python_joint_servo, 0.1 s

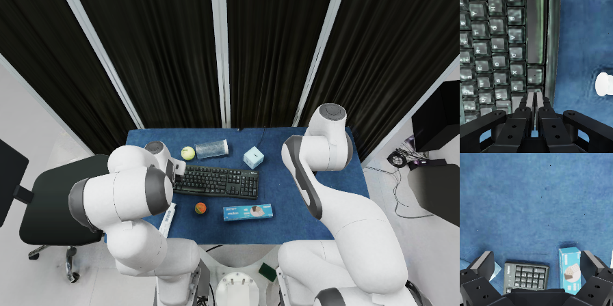R joints 0 -42 0 -152 -1 113 45, 337 -250 317, 4 -1 -100, -100 -1 -4, 85. L joints 2 0 7 -162 1 161 59, 364 306 57, -1 0 -100, -100 10 1, 1. Camera -135 5 1228, 49 3 -87, 1 -100 -2
right.servo_j([0.004, -0.727, -0.007, -2.657, -0.012, 1.968, 0.784])
right.gripper.move(0.085)
left.servo_j([0.037, -0.005, 0.117, -2.821, 0.010, 2.811, 1.030])
left.gripper.move(0.001)

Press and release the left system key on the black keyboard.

left.servo_j([0.034, 0.022, 0.116, -2.819, -0.001, 2.836, 1.036])
left.gripper.move(0.000)
